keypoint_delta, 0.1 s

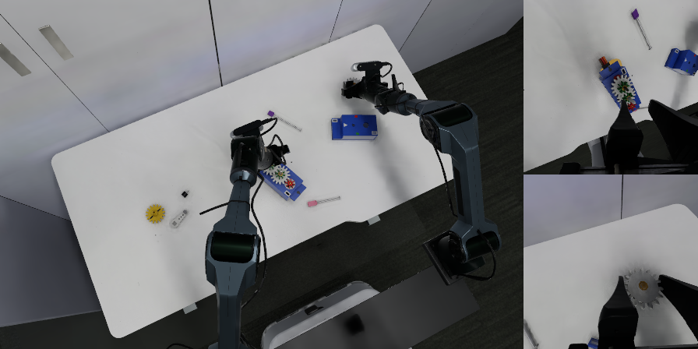R 327 1173 626, -21 76 62, 97 9 22, 58. L 44 1070 330, 25 96 16, 91 -29 31, 38. Camera 1229, 2 96 27, 100 -2 0

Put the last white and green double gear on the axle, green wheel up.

R475471481510504495481516473 L474493498534475517535497510
